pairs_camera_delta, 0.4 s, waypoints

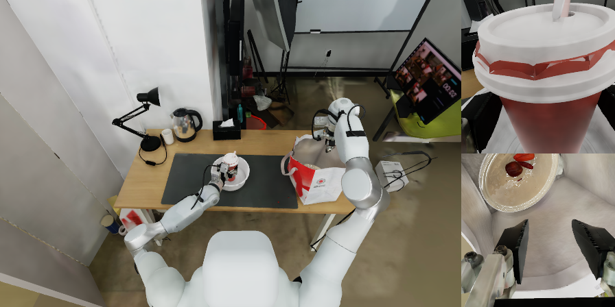R 483 -28 1115, 19 46 87, 14 -88 44, 38. L 3 59 1311, 38 -49 78, 92 29 -26, 74. Camera 1161, -2 -67 -75

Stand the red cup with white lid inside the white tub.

R: position x=+0 y=+0 z=+0 grip=+1 | L: position x=-2 y=+4 z=+6 rotation rx=-0.1 ry=+0.1 rz=-0.1 grip=-18
